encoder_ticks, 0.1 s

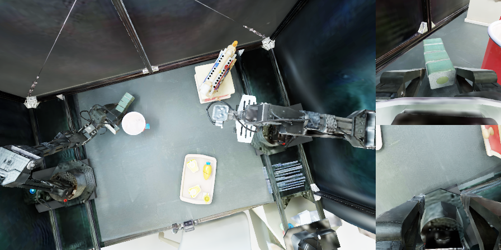R joints -23 -33 27 1 90 1, 72 -279 255, 4 10 -99, 92 -39 0, 39. L joints 53 17 59 24 -57 -5, 280 172 47, 49 -79 -37, -85 -52 -1, 41. Camera 41 -83 1002, 9 -3 -100, -25 -97 0
1791,1670,2352,2058,3067,2062,39,2653,2247,2724,2321,1405,1997,41

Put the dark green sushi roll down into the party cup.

1791,1670,2352,2058,3067,2062,40,2657,2242,2727,2323,1405,1992,0
